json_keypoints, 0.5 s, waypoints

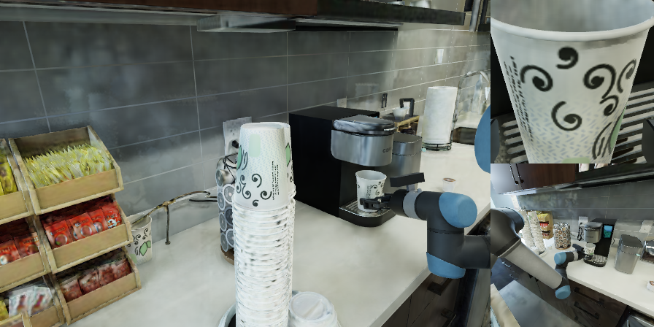R 708 -316 84, 92 -25 -31, -26 -96 0, 85. Camera 166 507 525, 80 -51 -32, -56 -83 -4
{"arm": {"points": [598.0, -285.5, 121.9, 721.7, -265.2, 84.2, 694.1, -366.3, 84.6]}}

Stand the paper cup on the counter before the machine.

{"arm": {"points": [626.6, -292.5, 117.6, 750.4, -272.2, 80.0, 722.6, -373.4, 80.3]}}
